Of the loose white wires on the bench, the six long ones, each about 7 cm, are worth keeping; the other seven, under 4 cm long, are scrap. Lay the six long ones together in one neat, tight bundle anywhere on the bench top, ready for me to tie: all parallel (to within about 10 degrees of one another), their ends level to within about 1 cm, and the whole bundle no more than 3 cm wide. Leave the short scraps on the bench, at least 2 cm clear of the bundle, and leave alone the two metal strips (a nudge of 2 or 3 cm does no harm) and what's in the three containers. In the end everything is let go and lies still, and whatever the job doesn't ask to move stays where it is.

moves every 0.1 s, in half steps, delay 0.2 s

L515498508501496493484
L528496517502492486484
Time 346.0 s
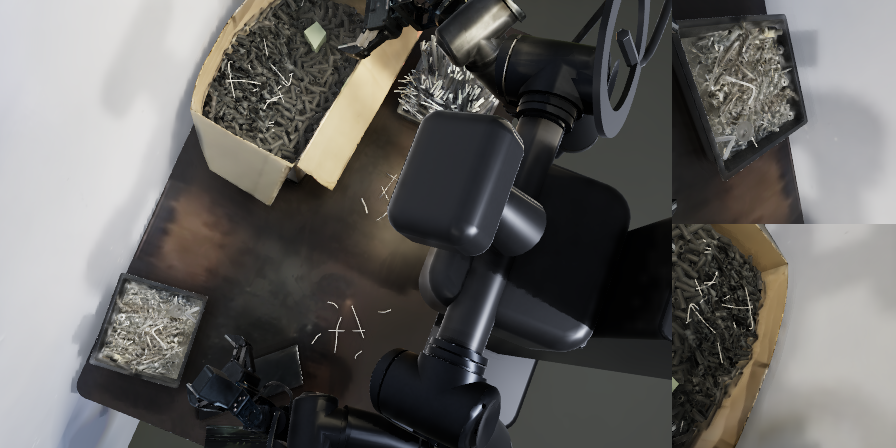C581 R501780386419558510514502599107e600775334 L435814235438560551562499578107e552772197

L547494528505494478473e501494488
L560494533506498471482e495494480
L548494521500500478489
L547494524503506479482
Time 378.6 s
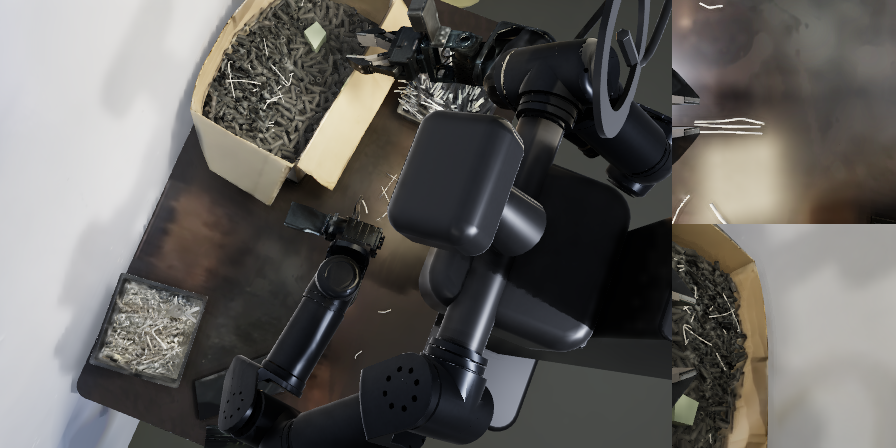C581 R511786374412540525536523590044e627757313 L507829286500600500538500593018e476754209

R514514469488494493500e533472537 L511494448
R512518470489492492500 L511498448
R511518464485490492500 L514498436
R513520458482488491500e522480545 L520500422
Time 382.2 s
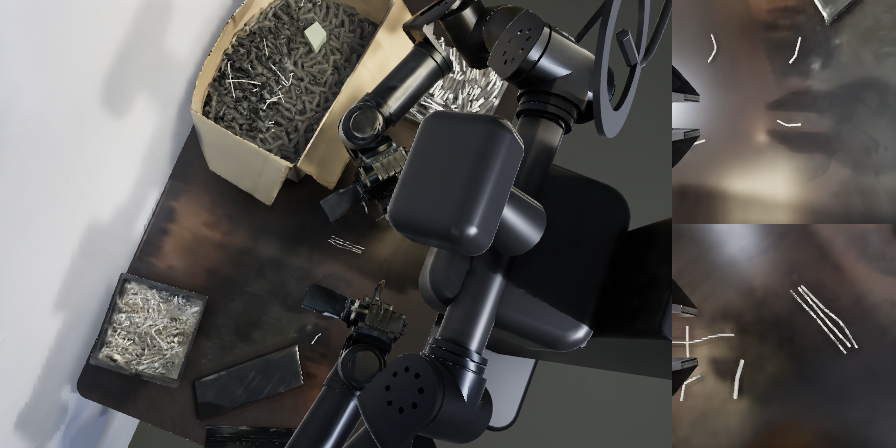C581 R527835310510599489451514586032e561764372 L515827250499600500538500593021e480739179

R499508494505488506500e465480515
R497504504505488506500 Le492494506
R497508504508488507500 Le490494507
R501510497506486508500
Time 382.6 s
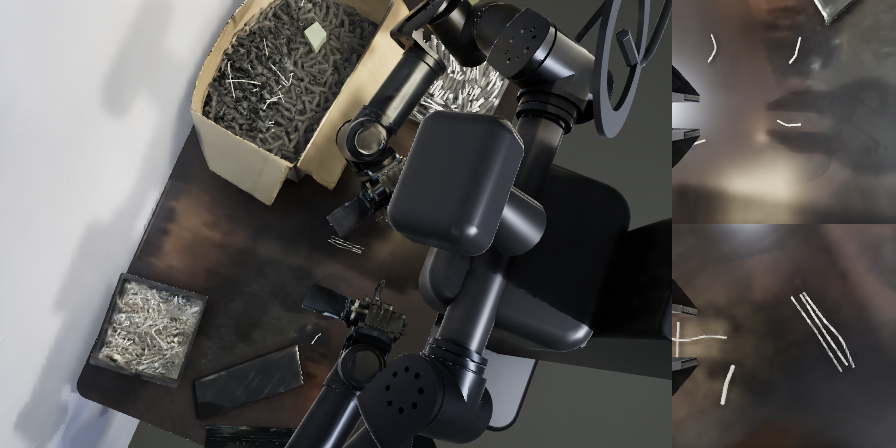C581 R528837309506600494443508582032e557763372 L515827250500600500537500593021e480739179

R500510496504486509500e476488505
R502508495503488507500e473484509
R497502504504492505500
hold
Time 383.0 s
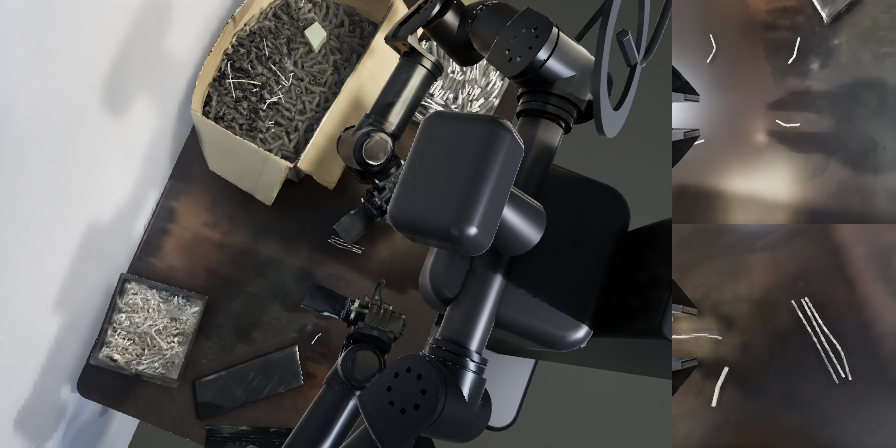C581 R528839308501600499436502577032e554762372 L515827250499600500538500593021e479738180

hold
hold
hold
R501504497500500500489
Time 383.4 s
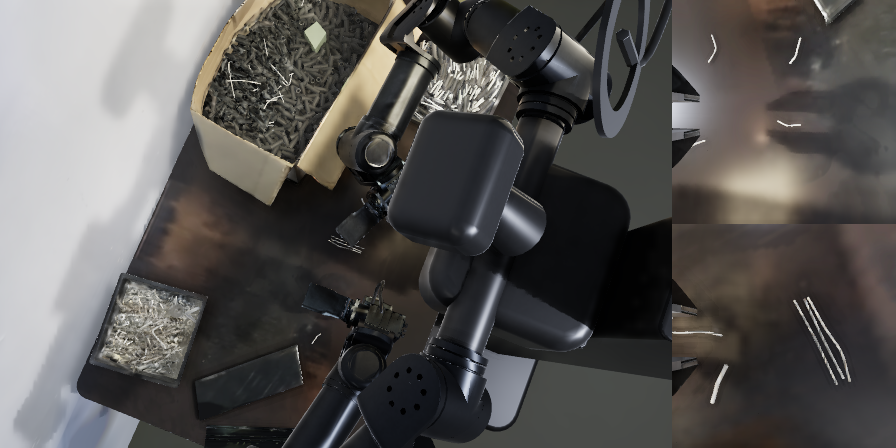C581 R527839309500600500434500575032e553761373 L515827250499600500538500593021e479738180

R502508499500500500489
R504510498500502500492
R507510497
R508510498e489492505
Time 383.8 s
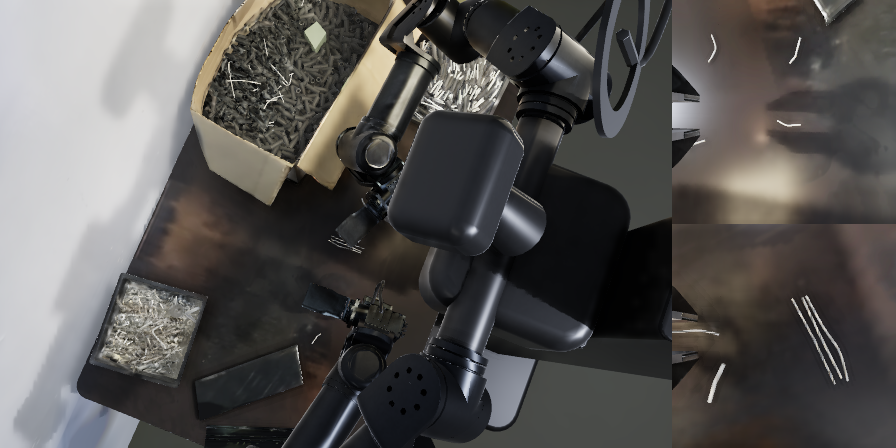C581 R527840309499600500434499575022e552761373 L515827250499600500538500593021e479738180

R508512498e485490505
R502510504
R501508502
R501508502
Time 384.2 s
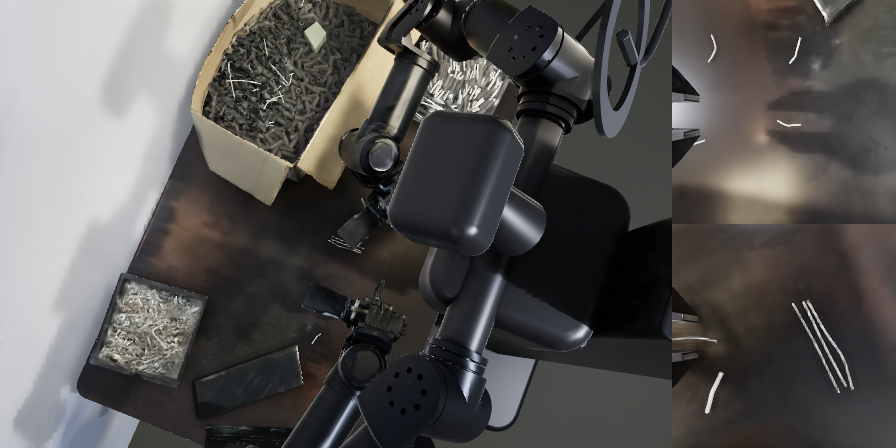C581 R528842308500600500435500576021e551760373 L515827250499600500538500593021e479738180

R500506500
R502506499
R502506499
R504508498
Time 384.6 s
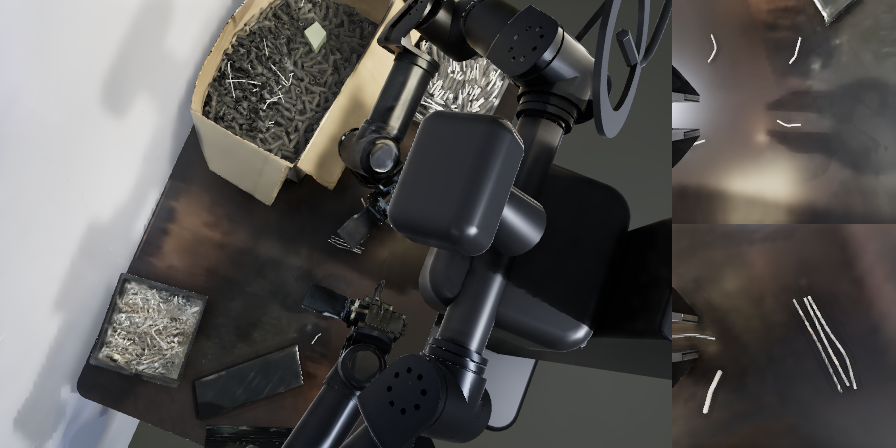C581 R528843308499600500435499576021e551760373 L515827250499600500538500593021e479738180

R504508498
R504506498e492496502
R504506500e490494503
R500500500
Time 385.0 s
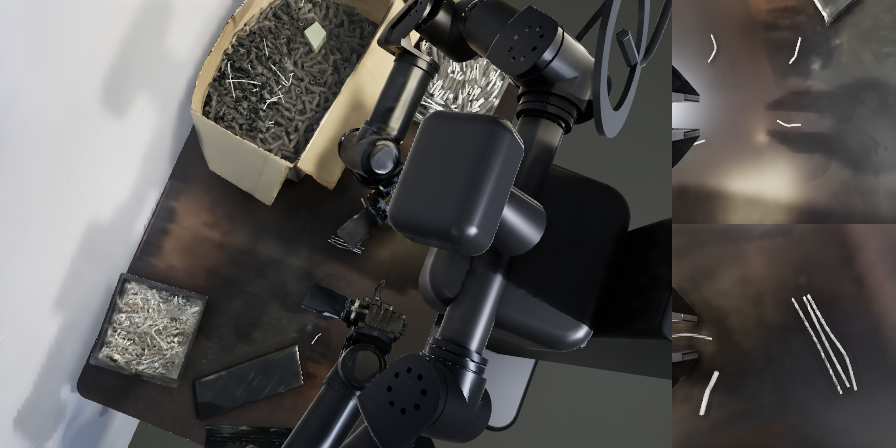C581 R528844308499600500435500576021e551760373 L515827250499600500538500593021e479738180

hold
hold
hold
hold
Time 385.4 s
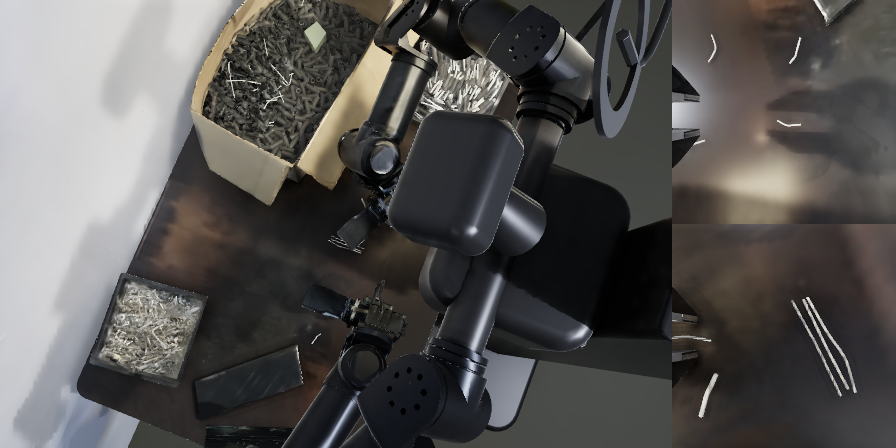C581 R528844308500600500435500576021e550760373 L515827250499600500538500593021e479738180

R500502500500500500489
R500502500500500500489
R499502503500500500489
R499504503500500500495
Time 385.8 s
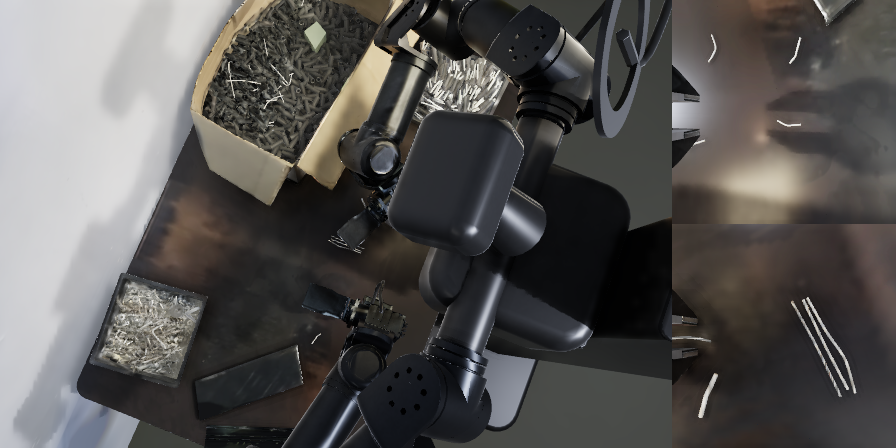C581 R528844308500600499435500576012e550760373 L515827250499600500538500593021e479738180

R497502504501500502493
R498502505
R498502505
R500502504
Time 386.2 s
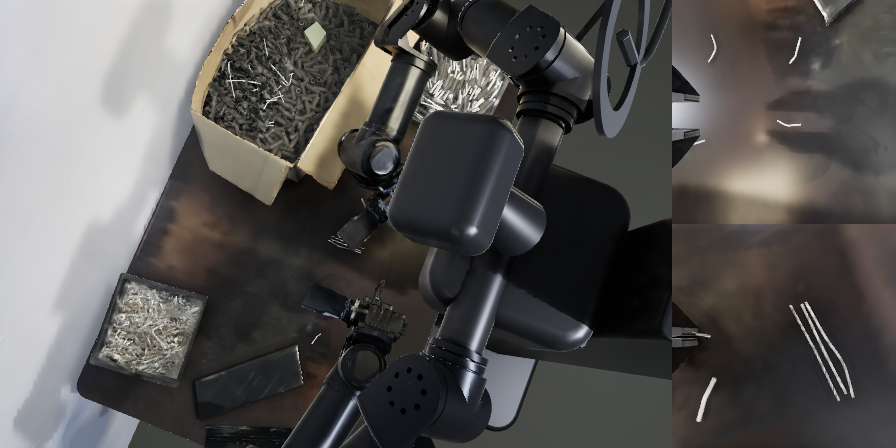C581 R528844307500600499435501576002e550760373 L515827250499600500538500593021e479738180

R500502504
R500494504
R500486504
R501474502
R498464501
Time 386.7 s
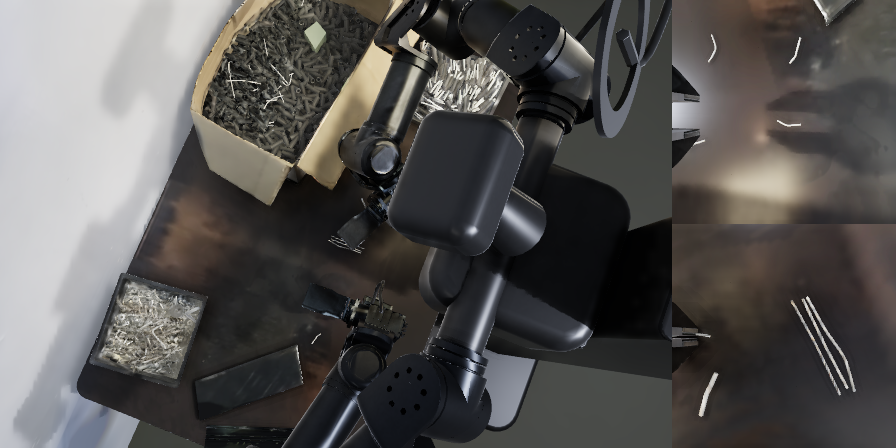C581 R528843308500600500435500576002e550759373 L515827250499600500538500593021e479738180

R496476500
R496492500
hold
hold
